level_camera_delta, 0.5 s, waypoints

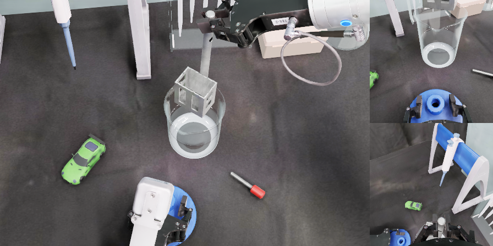R 32 497 394, -84 50 23, 31 9 95, 12. L -30 756 240, 19 52 83, 97 0 -23, 47. Camera 784, 0 89 45, 100 0 0

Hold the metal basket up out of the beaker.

R500499500500500500488 L490481479498501501502
